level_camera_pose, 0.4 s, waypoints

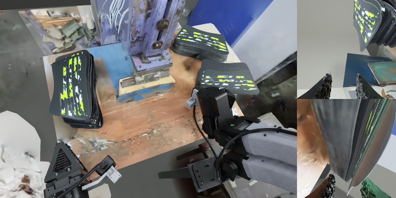R 336 512 267, 52 41 75, -4 -86 50, 31. L -128 427 59, -38 11 92, 7 99 -9, 29. Camera 574, 13 90 41, 99 -14 0
R584628317552541575496414550031 L468607265462511592507599491029

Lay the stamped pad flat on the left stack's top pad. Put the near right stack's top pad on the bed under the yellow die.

R582627320549542577496413549030 L467605265462510592503599491030
